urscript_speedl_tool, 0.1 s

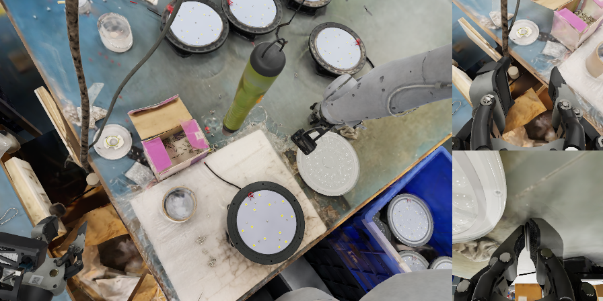R 432 747 344, 22 95 21, -68 0 73, 5. L -176 589 22, 18 40 90, 98 0 -20, 39. Camera 748, 18 94 29, 98 -19 0

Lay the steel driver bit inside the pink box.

speedl(in_tool([-0.018, 0.017, -0.052, 0.00, 0.00, 0.00]), a=5) # right
rq_move(255) # right
speedl(in_tool([0.000, 0.000, 0.000, 0.00, 0.00, 0.00]), a=5) # left
rq_move(174) # left
